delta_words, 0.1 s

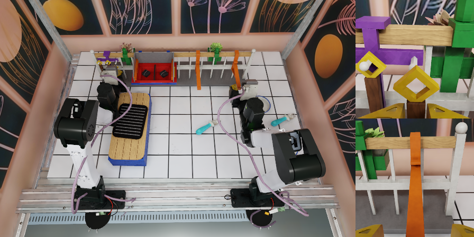R 260 779 578, 0 10 99, 100 0 0, 48. L -275 804 678, 0 2 100, 100 -2 0, 11. Camera 945, 0 88 48, 100 0 0

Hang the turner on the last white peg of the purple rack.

R right 0 tipaway 0 open 1 L left 1 away 5 tipaway 0 close 11
